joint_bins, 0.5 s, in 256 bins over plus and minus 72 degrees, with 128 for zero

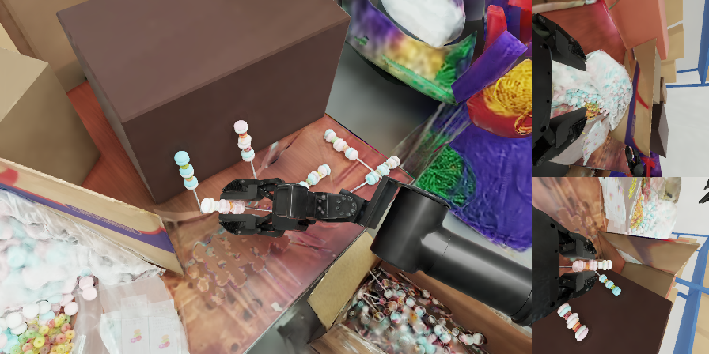R joints -10 -62 26 -120 -26 15 26, 463 -127 120, 50 74 -45, 86 -38 34, 26. L joints 26 27 75 -153 8 76 -88, 263 434 265, 75 -32 -58, -40 -92 0, 82. Camera 142 -48 853, 43 -21 -88, -36 -93 4

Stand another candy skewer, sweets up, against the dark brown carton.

141 141 120 130 123 121 100 76 128 128 128 128 128 128 128 255
